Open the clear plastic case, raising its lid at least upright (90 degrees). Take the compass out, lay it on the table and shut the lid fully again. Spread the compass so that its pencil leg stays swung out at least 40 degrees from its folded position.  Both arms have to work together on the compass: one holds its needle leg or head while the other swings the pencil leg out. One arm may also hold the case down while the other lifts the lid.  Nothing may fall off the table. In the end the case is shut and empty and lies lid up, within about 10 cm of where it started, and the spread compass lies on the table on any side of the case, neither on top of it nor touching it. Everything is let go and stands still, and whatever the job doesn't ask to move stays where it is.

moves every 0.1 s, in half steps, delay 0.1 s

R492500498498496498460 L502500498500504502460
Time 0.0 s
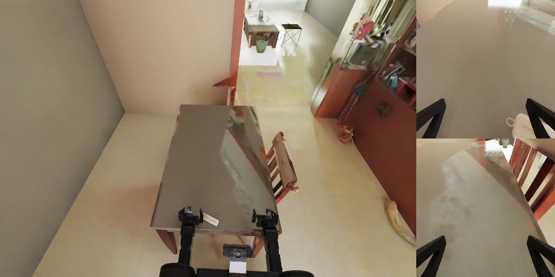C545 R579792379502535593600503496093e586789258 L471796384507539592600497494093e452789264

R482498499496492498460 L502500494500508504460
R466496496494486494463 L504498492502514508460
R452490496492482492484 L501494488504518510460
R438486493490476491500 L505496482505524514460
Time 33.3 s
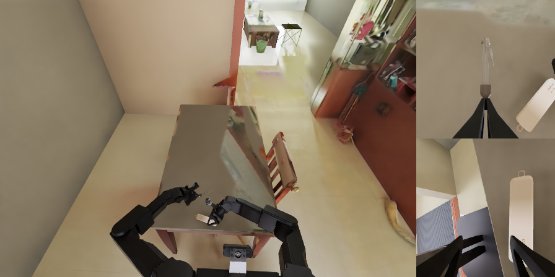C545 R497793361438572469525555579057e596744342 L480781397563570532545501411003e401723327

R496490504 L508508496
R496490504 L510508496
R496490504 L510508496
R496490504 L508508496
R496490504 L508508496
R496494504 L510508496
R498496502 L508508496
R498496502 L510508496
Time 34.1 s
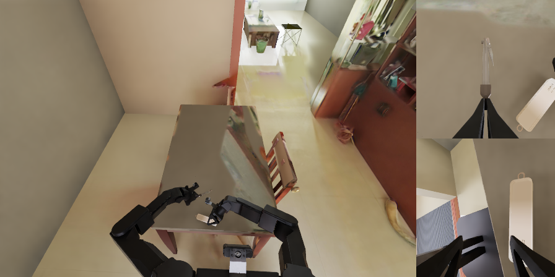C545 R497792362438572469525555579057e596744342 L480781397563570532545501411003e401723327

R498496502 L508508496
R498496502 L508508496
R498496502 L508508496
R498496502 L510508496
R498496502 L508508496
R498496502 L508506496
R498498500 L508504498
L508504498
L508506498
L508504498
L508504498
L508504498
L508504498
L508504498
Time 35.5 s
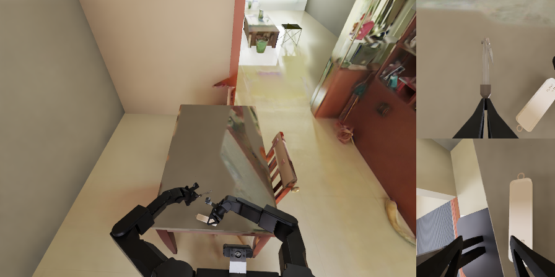C545 R497792362438572469525555580057e596744342 L481781396563571532544501410003e401724327

L506504498
L502502498
hold
hold
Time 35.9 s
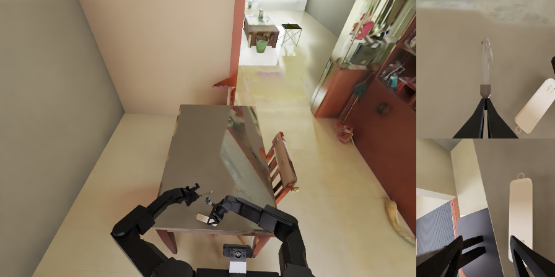C545 R497792362438572469525555580057e596744342 L481782396563571531544500410003e401724327

hold
R502498504498502502488
R502496508496506504488
R507494516492510508494
R513498521489514511500
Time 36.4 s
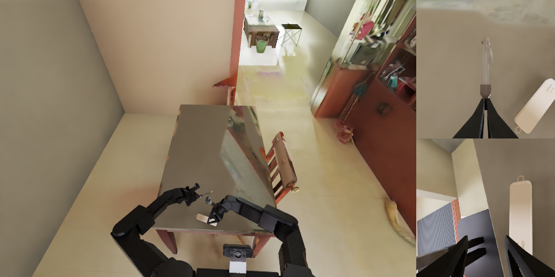C545 R496790362435569470524557578045e596745342 L481782396564571532544500410003e401724327

R524502531483520513500
R530508535479524515500
R530510537477528515500
R530508539477528517500
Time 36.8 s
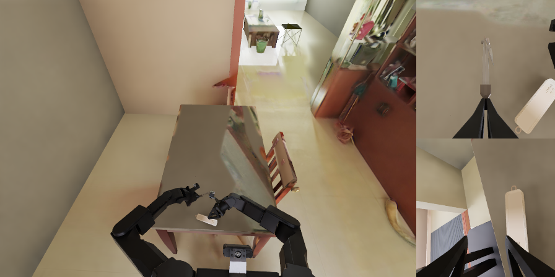C545 R498786369422556472526570566046e599747339 L481782396564570532544501410003e401724327

R530506539477528517500
R532508540475528517500
R532506538475528517500
R532508540477528517500
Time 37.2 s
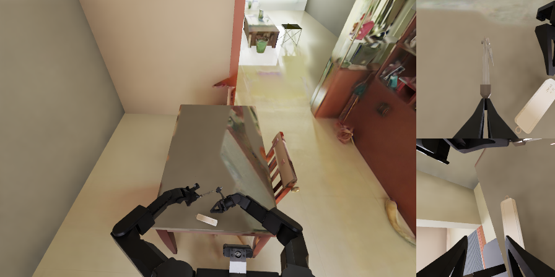C545 R501784376412542478526581552046e601750336 L481782396564570532544501410003e401724327

R532506540477528519500
R532508540475528519500
R526514543475528517500
R520516545475528517500
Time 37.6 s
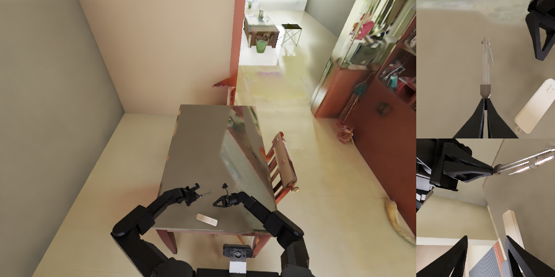C545 R505781384404526489520591536046e602754333 L481782396564570532544501410003e401724327

R512518549473528519500e475542477
R500518546475526519500e463546476
R490516545475526523500
R494516544475526521500
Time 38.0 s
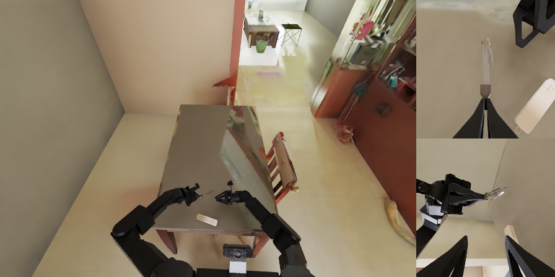C545 R507781394401511503512598518046e598759330 L481782396564570532544501410003e401724327

R502518546477524517500
R502520538477522517500e459536480
R491522528481518513500e453538478
R481520519485514513500
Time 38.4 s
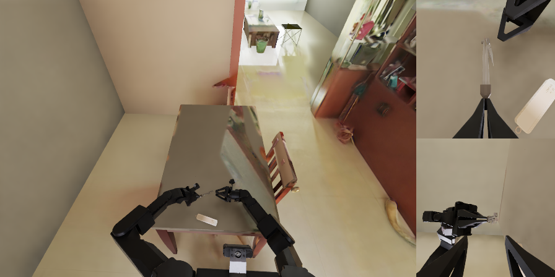C545 R507780403402500518501600505046e592763329 L481782396564570532544501410003e401724327

R476520509490506504500
R480516507494504502500
R480512503e470512495
R480510503e470512495
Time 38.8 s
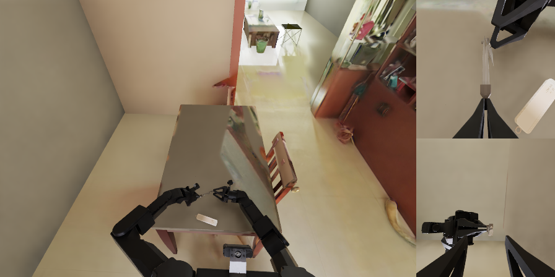C545 R503782405402500520501600503046e587765328 L481782396564570532544501410003e401724327

R482504503496502504500
R484518497
R488520499
R482516499
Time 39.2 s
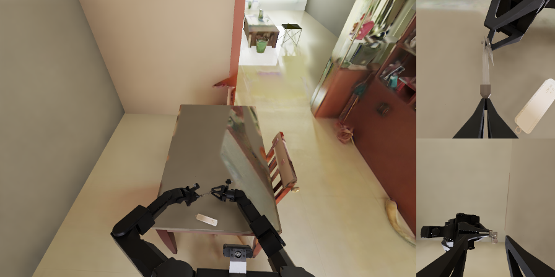C545 R501782405402499521499600502046e584766328 L481782396564570532544501410003e401724327

R484512497
R490510496
R496510498
R498510498
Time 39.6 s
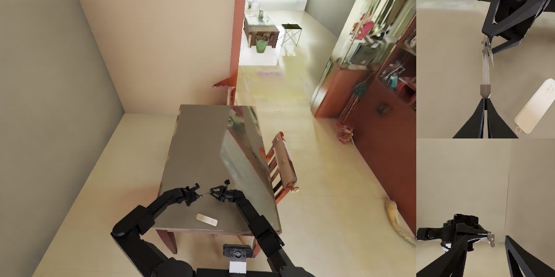C545 R499782405402499521499600501046e582766328 L481782396564570532544501410003e401724327

R498510498
R498510498
R498510498
R498510498
R496508498
R496506498
R496504498
R496502498
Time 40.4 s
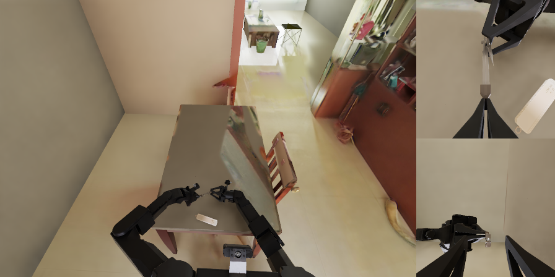C545 R499783405402499521499600501046e582766328 L481782396564570532544501410003e401724327

R496502498
R496502498
R496502498
R496502498
R496500498
R496500498
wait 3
R496498494
R494496492
R492494490
R491494488
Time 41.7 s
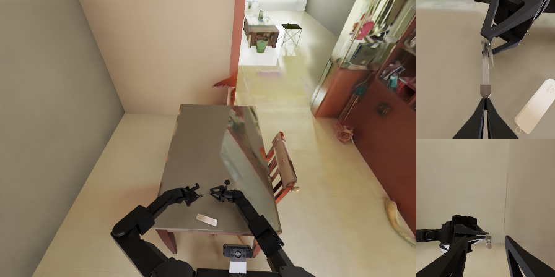C545 R499782406402499521499600501046e582766328 L481782396564570532544501410003e401724327

R495500488
R497504488
R500508490
R500508490
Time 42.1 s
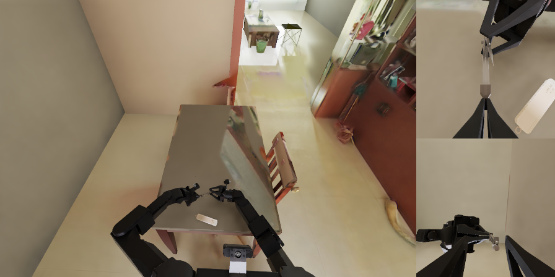C545 R498781405402498521499600502046e582767328 L481782396564570532544501410003e401724327

R500508492
R500508492
R500508490
R500508492
R500508490
R500508492
R500508490
R500508492
R500508490
R502514490
R503518488
R505520488
R505522488
R508522490
R508520492
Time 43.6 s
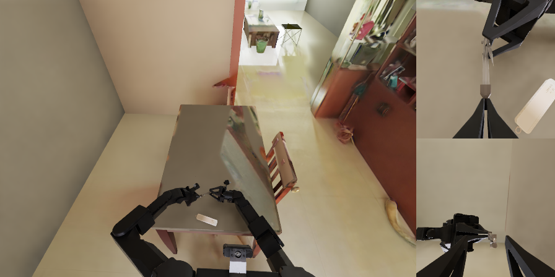C545 R498782404402498521498600502046e582767328 L481782396564570532544501410003e401724327

R508520494
R506518494
R506518494
R506516494
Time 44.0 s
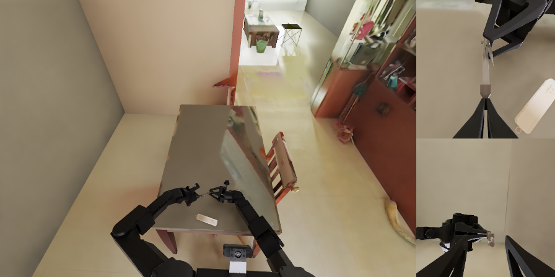C545 R498782404402498521498600502046e582767327 L481782396564570532544501410003e401724327

R506516494
R504514494
R502510496
R502506498
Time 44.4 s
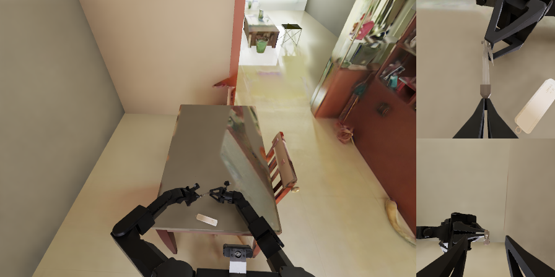C545 R498784404402498521499600501046e582767327 L481782396564570532544501410003e401724327

R502506498
R502504498
R502504498
R502504498
R502504498
R502504498
R502504498
R502504498
R502502498
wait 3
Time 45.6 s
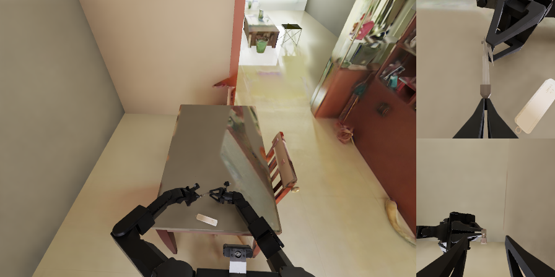C545 R498784403402499521499600501046e582768327 L481782396564570532544501410003e401724327

hold
R504500500500500500495
R504500500500500500495
R502498500500500500492
R500496500500500500492
R500496500500500500492
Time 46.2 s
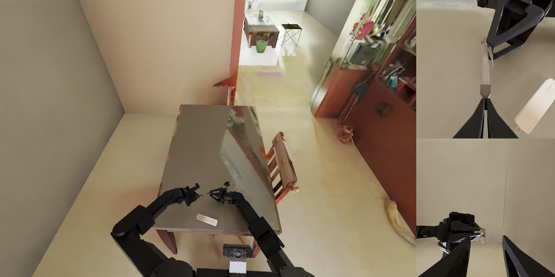C545 R499785403402499521499600500034e582768327 L481782396564570532544501410003e401724327

R500496500502500500492
R500496500502500500492
R500498500500500500492
R500498500500500500492
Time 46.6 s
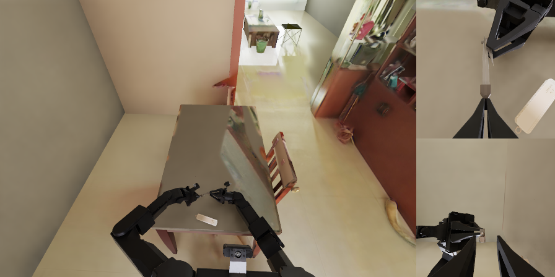C545 R499785403402500521500600500022e582768327 L481782396564570532544501410003e401724327

R500496500500500502492
R500496500500500502492
R500496502500500500493
R500498502500500500495
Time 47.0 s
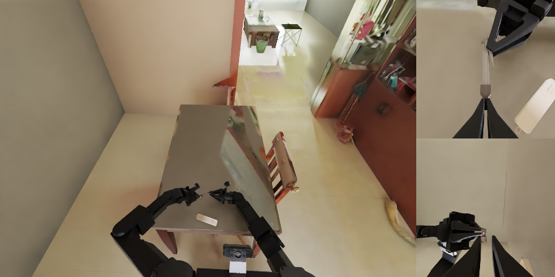C545 R499784403402499521499600501010e582768327 L481782396563571532544500410003e401724327

R500500502500500500495
R500500502500500500495
R500500502500500500495
R500500502500500500495
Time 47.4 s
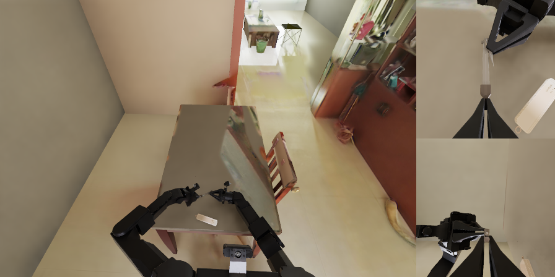C545 R498784403402499521499600501006e583768326 L481782396563571532544500410003e401724327

R500500502498500500495
R500500500498504500506
R500498498500508500500
R502498492500516500500
R504496490500520500500
R503496484500524502500
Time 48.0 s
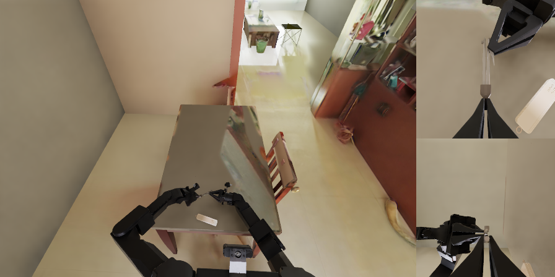C545 R499784402405500533500600501006e584772321 L481782396563571532545500410003e401724327

R503494480500528502500
R503494476500532502500
R503494476500534502500
R501494474500536504500
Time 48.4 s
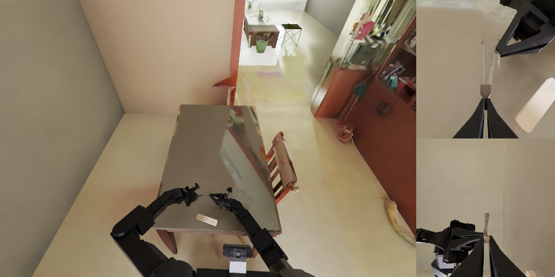C545 R499784399414500552501600501006e585778312 L481782396563571532544500410003e401724327

R499494474500536504500
R497496476498536504500
R493496478498536504500
R491496478498536504500
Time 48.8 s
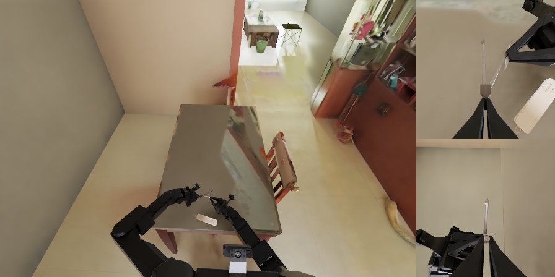C545 R499784395431499573501600502006e581784301 L481782396564571531544500410003e401724327

R491496480498534504500
R493496486498520504500
R491496488498518504500
R494498490498522502500
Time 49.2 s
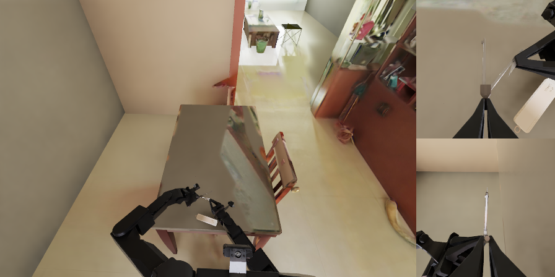C545 R499784392446499584501600502006e575787293 L482782396564570532544500410003e401724327

R489500489498520504500
R490498491498516504500e484502495
R490498491498518504500e486500499
R490498492498514502500
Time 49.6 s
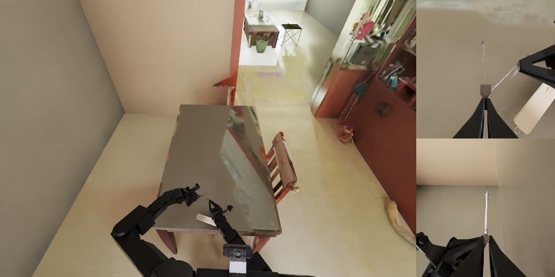C545 R498784390459499591500600501006e571788290 L482782396564571531544500410003e401724327

R492498494498510502500
R494498496
R494500498e500498506
R496498500e502498508
